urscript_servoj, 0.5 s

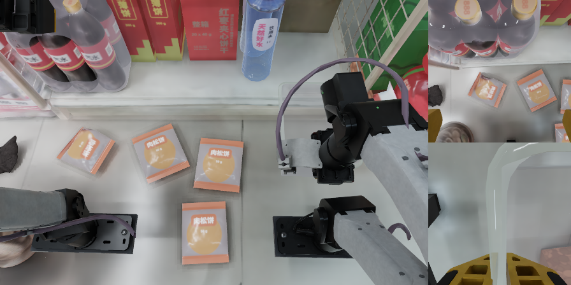R joints 6 50 31 -64 1 -83, 131 -238 196, 12 0 -99, 99 -2 12, 4. L joints 13 77 98 -85 7 12, 274 291 441, 46 -2 -89, -2 -100 1, 94. Camera -93 -45 783, 43 4 -90, 2 -100 -3
servoj([0.1037, 0.8738, 0.5436, -1.1229, 0.0191, -1.4449]) # right
rq_move(243) # right
servoj([0.2195, 1.3514, 1.7146, -1.4766, 0.1207, 0.2149]) # left
rq_move(0) # left

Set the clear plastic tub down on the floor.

servoj([0.1181, 0.9901, 0.2653, -0.7356, 0.0167, -1.4171]) # right
rq_move(255) # right
